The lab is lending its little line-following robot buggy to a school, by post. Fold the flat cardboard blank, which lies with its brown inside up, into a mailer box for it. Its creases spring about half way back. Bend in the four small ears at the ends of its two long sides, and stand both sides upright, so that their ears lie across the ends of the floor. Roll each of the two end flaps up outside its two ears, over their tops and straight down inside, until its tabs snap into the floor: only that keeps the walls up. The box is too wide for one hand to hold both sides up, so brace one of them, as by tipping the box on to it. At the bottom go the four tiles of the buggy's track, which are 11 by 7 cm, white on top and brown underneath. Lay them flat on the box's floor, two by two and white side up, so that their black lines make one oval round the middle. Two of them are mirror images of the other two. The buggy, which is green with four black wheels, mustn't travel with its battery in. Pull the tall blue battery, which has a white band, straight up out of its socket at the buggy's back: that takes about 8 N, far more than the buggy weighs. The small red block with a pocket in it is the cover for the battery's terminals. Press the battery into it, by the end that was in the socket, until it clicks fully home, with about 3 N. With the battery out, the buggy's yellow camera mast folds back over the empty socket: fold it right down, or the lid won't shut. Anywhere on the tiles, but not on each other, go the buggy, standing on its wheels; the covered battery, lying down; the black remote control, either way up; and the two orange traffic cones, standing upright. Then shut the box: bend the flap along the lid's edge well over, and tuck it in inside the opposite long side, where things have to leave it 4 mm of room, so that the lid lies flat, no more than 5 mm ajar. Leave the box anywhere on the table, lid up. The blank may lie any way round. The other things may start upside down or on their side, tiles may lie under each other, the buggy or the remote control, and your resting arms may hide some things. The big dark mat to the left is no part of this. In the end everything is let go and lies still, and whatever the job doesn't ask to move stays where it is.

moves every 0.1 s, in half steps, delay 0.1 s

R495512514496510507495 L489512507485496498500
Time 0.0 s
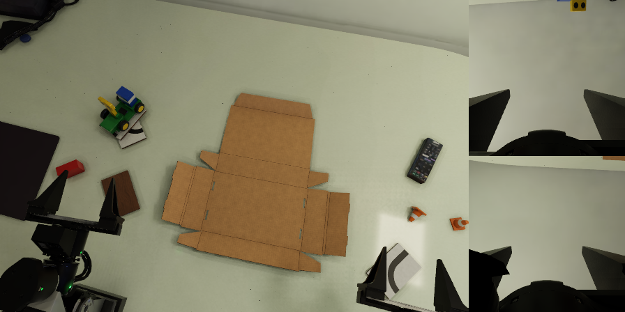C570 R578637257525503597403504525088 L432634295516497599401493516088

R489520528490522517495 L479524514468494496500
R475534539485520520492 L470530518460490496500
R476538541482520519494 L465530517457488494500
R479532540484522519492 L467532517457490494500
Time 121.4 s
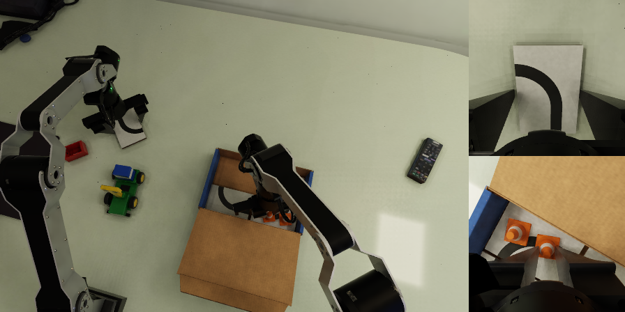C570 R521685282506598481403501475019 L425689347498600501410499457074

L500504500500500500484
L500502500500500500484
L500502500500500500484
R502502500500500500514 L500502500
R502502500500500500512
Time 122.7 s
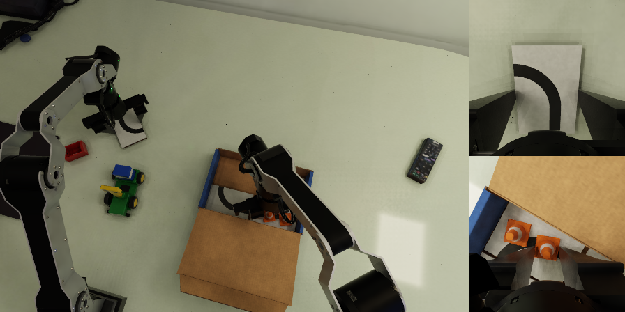C570 R521685282507598480403501475030 L425689347498600501410499456072

R524434523504506501505 L516440492500518500490
R547446531509514502505 L522438498506526500490
R563458527508516500500 L528444495506528500490
R568472524508516498506 L530450490504530501490
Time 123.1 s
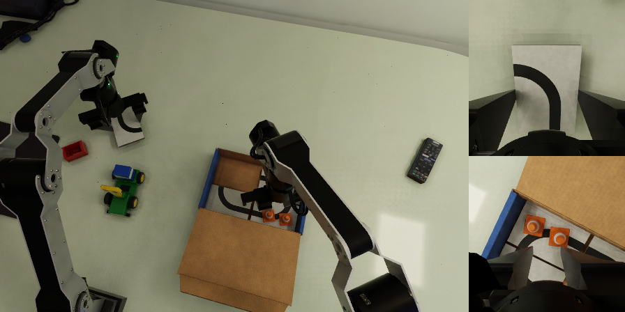C570 R527675286505598482402501481034 L427683345498600500406498466072

R571482521508516498506 L530454488502530500490
R576488522508516498500 L531456486502528500490
R547494513506510499500 L522468490502518500490
R546496511506510499506 L524468490504518501490
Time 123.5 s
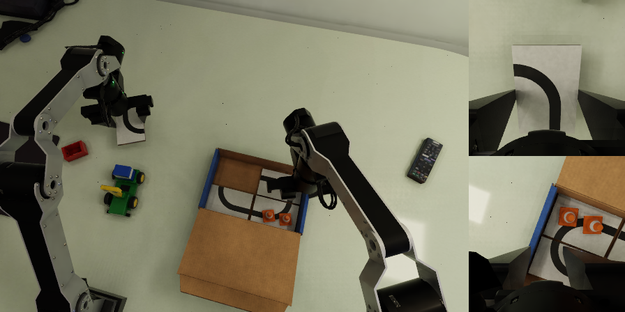C570 R540672290504599486400503492040 L432677343498600501401498483072

R555498515506512499506 L529470484502524501490
R577498519508518498500 L537466482502530501490
R551498514506512499500 L526470489502520500490
R546498511506510499505 L526474487502518500490
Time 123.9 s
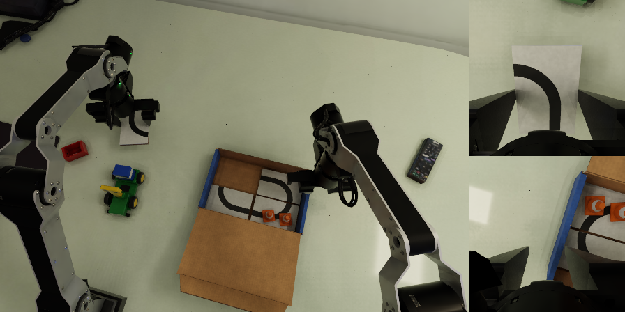C570 R551672293504599490400504501045 L436675341498600502400498498072

R556498517506512500505 L529476484502524500490
R576498522508516498500 L538476480502530500490
R551498514506512499500 L530478488504520499490
R545498515506510499506 L528480487504518501490
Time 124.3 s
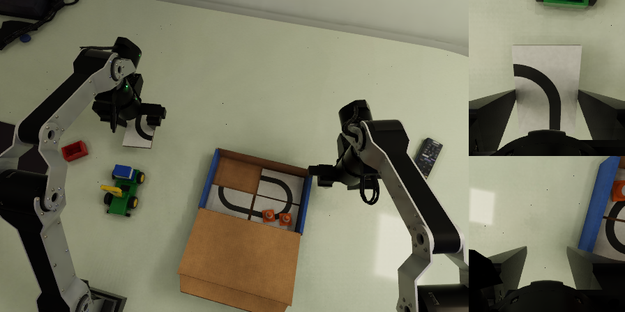C570 R562672296504600493401505510050 L441673338498600501401498512072

R556498519506512499506 L531482486504524501490
R576498524508516498500 L539482482502530500490
R552498516506510499500 L530482488502520500490
R546498517506510499505 L528484489504518499490
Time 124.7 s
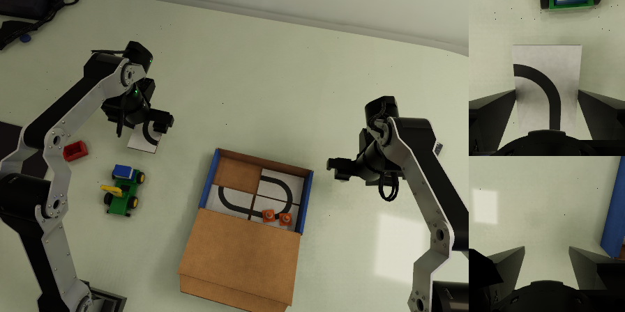C570 R573672299504600496402505518055 L446673335498600502403497526072

R557498521508512498505 L533484483504524499490
R576498524510518499500 L540484479504530499490
R551498514506512499500 L528484487502520500490
R548498517506510499506 L528484489502520500490
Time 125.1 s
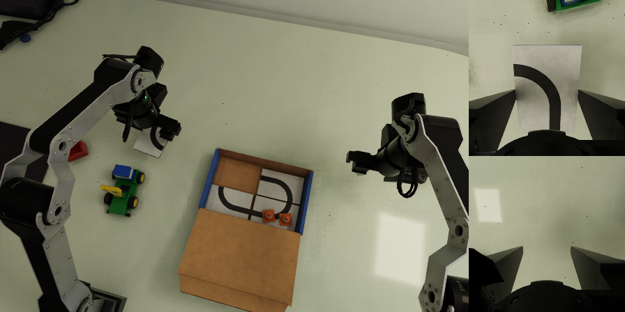C570 R584672302505600501404505527059 L451673333498600503408497539072

R555498521506512499506 L531484486504524501490
R576500524508516498500 L541484481504528501490
R552500516506512499500 L530484486504520499490
R547498515506510499500 L528484487504520499490
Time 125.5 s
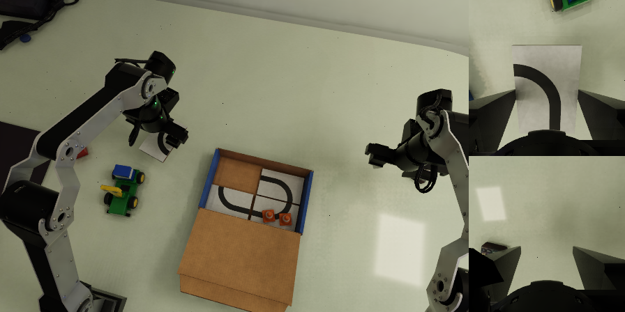C570 R595672306506600504407504536065 L456672330498600504415496552072

R557496521508512500500 L531484486502526500490
R574498522508516500500 L539484482502528500490
R551498514506512499500 L530486486502518500490
R545498515506510499500 L528486487504520499490
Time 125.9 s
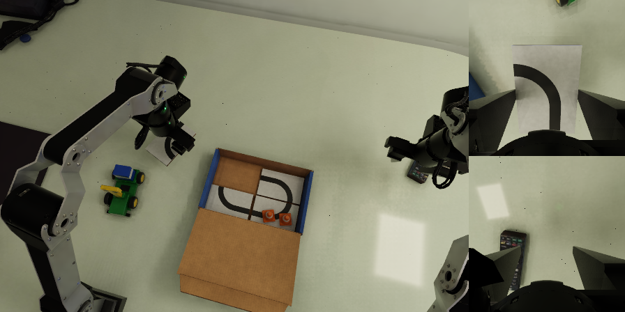C570 R606672309507599508410503543065 L461672327498600504423496563072

R555498521506512499500 L531486484504526499490
R574498524508518500500 L538484480504530499490
R553500513506512500500 L530484486502520500490
R546510517506510499500 L530484486502520500490
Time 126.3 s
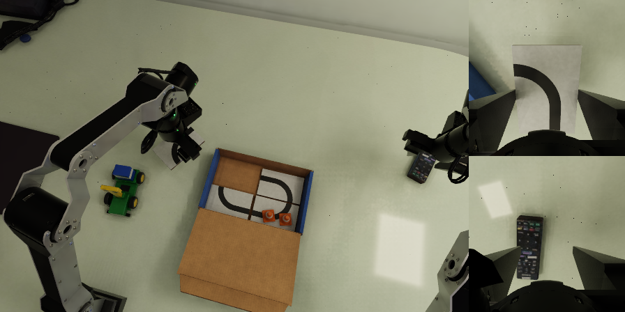C570 R616672312509599511414502551065 L466673324499600504433496574072

R549522522506512499500 L535486485504526499490
R555528523506514499500 L539486482504528499490
R539520508502508501500 L546486478504534501490
R514504505 L551484473502540501490
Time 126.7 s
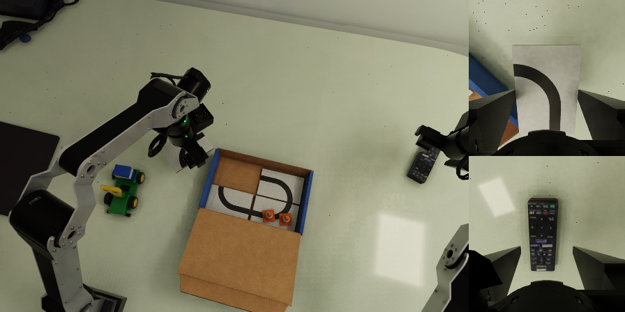C570 R625677316510599513418501557065 L472673322499600505446495584072

R499494502 L559484471502544500490
R497494503 L560486470502544500490
R497496503 L558490469502542500490
L558492467502542500490
